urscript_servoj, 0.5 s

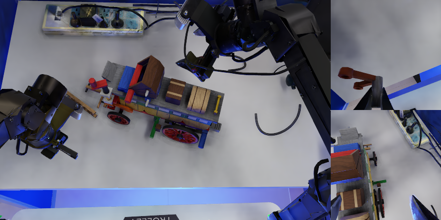R joints 21 98 106 -64 -24 -33, 375 -91 277, 31 56 -77, 87 -49 -1, 86. L joints -24 77 59 -68 -5 9, 214 227 110, 4 5 -100, -54 -84 -7, 12. Camera -4 10 856, 38 -7 -92, -4 -100 6
servoj([0.3578, 1.7081, 1.8577, -1.1120, -0.4261, -0.5746]) # right
rq_move(6) # right
servoj([-0.4125, 1.3526, 1.0253, -1.1888, -0.0833, 0.1642]) # left
rq_move(220) # left

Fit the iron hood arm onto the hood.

rq_move(5) # right
servoj([-0.6661, 1.2272, 0.9892, -1.0254, -0.1321, -0.1375]) # left
rq_move(255) # left
